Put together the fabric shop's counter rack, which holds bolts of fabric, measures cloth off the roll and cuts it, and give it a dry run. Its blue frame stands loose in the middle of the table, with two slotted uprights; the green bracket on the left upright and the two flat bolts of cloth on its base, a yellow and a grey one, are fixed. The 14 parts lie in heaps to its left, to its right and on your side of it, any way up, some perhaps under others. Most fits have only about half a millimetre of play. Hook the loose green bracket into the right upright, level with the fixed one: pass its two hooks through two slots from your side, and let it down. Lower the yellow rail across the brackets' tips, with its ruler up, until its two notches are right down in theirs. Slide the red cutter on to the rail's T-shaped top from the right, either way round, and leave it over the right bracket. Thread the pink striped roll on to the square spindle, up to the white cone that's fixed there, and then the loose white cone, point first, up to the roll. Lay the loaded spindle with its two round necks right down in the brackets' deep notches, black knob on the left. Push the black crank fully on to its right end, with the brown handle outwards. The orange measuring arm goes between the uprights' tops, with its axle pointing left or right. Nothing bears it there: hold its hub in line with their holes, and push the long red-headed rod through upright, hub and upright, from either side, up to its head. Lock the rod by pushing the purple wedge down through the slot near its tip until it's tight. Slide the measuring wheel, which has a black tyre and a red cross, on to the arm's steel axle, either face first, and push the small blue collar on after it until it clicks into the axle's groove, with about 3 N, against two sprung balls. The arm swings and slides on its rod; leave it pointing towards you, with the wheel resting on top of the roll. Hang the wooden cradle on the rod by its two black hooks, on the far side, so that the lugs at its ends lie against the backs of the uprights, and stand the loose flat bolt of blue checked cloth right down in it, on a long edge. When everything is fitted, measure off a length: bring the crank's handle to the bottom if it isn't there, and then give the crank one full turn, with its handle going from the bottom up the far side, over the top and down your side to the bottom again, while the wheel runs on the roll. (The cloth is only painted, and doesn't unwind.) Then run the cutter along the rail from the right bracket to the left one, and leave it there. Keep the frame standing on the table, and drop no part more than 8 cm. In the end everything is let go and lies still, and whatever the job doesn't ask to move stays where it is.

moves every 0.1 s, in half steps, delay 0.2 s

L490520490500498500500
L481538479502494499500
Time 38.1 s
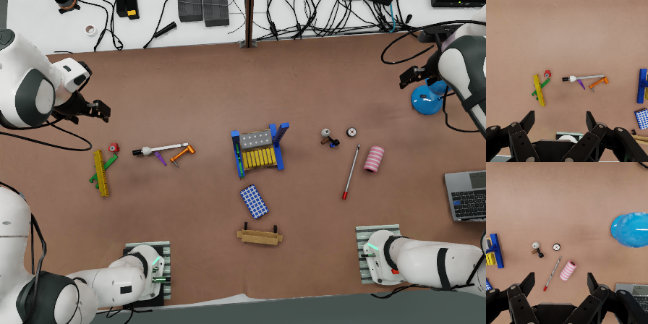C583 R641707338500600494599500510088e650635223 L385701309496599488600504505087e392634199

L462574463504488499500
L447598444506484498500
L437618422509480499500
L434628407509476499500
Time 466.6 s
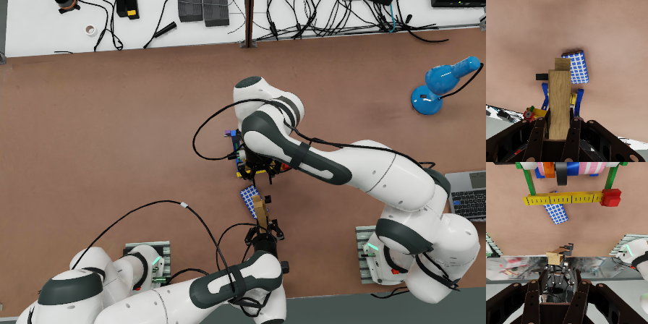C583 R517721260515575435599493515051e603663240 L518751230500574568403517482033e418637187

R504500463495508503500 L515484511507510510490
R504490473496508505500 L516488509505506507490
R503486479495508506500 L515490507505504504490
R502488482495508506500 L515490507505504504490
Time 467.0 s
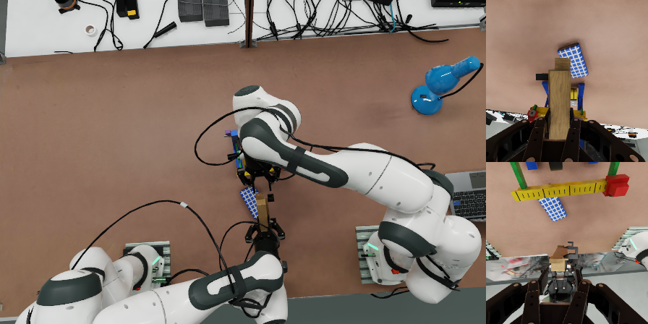C583 R517725255516572432599489511051e604661239 L519748232500572570401509490033e418636187

R501490484495508506500 L515490507505504504490
R505494487495506503500 L513492505
R511500488 L512498504
R510508490 L508504502
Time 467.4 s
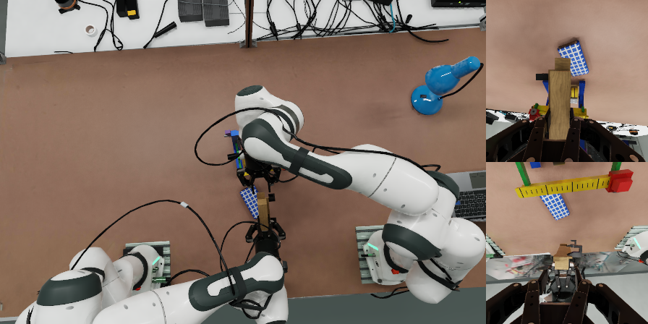C583 R516723254512572432599491509051e605659238 L519747233500571571401508492033e418636187

R507512493 L506508501
R502512496 L504512499
R499508498 L503510501
R496502501 L502506499
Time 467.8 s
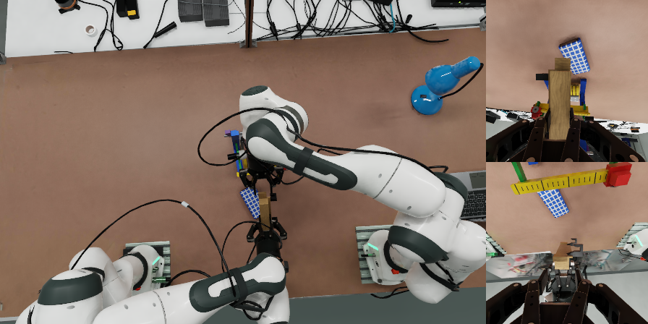C583 R518723252511571431599491507051e607657237 L520746233500570571401507493033e418637188

R494498502
R494498502
R495498503 L500496500
R495498503
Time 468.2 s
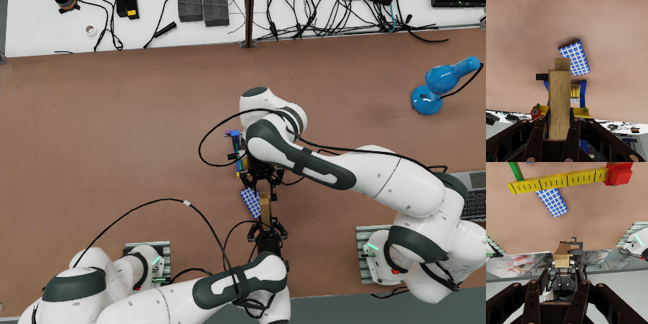C583 R518724252512571430599491507051e607657237 L521747233499570571400506493033e420637188

R496498505
R496500505
R498500504
R498502504
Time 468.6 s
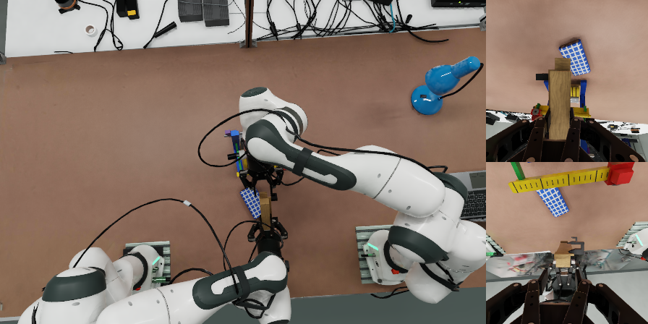C583 R518723252511571430599491507051e607657237 L521747233499570571400506493033e420637188

R499504503
R499504503
hold
hold
